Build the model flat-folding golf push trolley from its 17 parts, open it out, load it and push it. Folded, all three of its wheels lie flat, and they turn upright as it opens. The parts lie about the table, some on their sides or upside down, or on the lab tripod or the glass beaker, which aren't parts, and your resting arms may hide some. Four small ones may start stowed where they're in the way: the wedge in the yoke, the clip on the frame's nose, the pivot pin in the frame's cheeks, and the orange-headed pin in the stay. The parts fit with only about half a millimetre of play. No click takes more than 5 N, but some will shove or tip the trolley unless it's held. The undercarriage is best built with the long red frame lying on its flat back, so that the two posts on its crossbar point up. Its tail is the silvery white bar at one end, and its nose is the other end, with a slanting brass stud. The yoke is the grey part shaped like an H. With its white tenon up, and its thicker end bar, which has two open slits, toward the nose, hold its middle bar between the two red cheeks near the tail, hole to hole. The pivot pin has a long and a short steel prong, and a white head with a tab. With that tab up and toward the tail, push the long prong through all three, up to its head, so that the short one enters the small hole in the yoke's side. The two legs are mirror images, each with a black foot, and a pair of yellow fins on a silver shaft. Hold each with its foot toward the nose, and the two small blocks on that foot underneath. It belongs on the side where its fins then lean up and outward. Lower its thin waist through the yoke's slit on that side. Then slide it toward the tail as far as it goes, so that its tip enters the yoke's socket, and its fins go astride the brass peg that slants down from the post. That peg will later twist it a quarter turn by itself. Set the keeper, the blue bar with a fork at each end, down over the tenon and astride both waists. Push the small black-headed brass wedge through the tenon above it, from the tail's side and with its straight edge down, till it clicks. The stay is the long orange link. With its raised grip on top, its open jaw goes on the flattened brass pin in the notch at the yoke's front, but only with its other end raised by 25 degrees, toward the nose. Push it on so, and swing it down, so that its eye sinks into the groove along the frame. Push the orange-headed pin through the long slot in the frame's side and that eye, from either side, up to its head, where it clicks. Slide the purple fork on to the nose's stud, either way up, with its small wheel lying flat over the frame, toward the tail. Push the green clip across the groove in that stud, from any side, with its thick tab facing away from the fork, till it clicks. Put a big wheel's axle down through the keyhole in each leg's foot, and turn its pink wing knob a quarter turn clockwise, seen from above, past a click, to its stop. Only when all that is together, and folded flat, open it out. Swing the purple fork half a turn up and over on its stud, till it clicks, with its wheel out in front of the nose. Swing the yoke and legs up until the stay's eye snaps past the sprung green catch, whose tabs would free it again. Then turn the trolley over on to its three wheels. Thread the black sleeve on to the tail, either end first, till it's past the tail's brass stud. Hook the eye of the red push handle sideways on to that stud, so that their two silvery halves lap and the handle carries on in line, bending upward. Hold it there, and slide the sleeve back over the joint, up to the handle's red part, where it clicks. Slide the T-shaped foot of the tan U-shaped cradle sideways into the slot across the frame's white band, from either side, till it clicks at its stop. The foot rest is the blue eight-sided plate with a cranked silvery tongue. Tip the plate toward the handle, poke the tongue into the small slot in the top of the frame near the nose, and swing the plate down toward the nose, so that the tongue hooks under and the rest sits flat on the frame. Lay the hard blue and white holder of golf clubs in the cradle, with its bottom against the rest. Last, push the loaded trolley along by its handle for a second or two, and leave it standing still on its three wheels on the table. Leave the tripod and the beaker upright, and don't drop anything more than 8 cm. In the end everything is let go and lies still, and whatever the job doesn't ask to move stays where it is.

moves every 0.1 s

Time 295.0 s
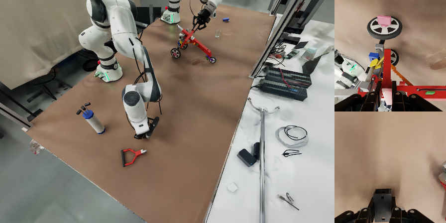C556 R462713351501600500461500408028e437578444 L551668564439563452579546460018e543557681

R500500500500500501471 L500500500500500500482
hold
hold
hold
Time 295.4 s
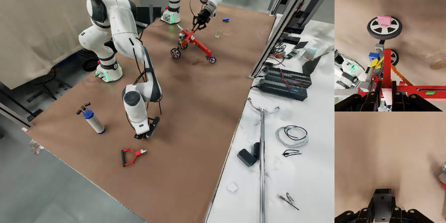C556 R462713351500600500461500408028e438578444 L551668564439563452579546460018e543557681

hold
hold
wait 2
R500491500
R500482500
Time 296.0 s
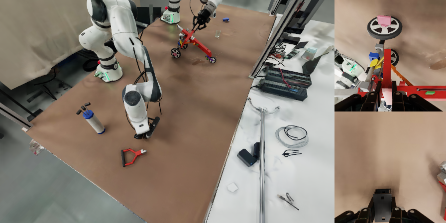C556 R462713351499600500461500408028e438578445 L551668564439563452579546460018e543557681

R514470510501500499490
R527466519502501498490
R543477531504501498490
R548490536505501499490
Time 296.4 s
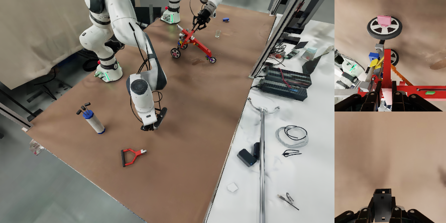C556 R476700360502600504460505409028e436572452 L551668564439563452579546460018e543557681

R549497539505501500490
R548495539504501499490
R545492542504501499490
R543490543505501499490
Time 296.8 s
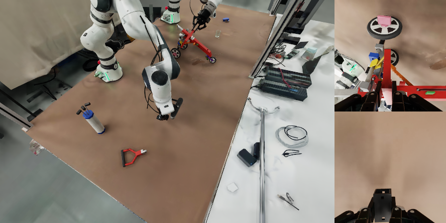C556 R496698377503599511459511410028e439571457 L551668564439563452579546460018e543557681

R542490546505501500490
R541490547505501501490
R537490549504500501490
R536488550504500501490
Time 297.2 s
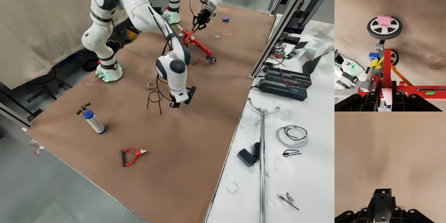C556 R513695398501598518458517411028e441570463 L551668564439563452579546460018e543557681

R533487552504501501490
R531487553504501502490
R528487554504500502490
R526486555504500502490
